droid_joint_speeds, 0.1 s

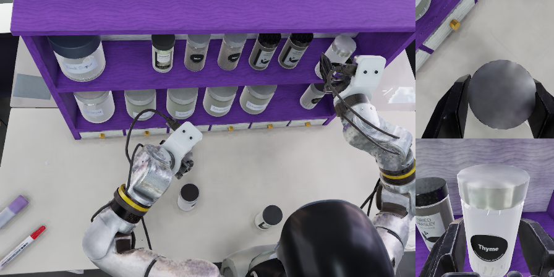R joints -56 -58 6 -17 88 50 -51, 402 -175 311, 99 -2 -16, -2 -100 0, 42. L joints -42 53 -16 -26 -36 85 -36, 292 119 95, 36 -44 -82, -77 -64 1, 42. Camera 13 201 859, 38 -17 -91, -12 -98 13

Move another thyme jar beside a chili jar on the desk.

[0.00, 0.01, 0.09, 0.29, -0.37, -0.15, 0.69, 1.00, -0.07, -0.07, -0.01, 0.03, -1.50, 0.06, 1.69, 1.00]
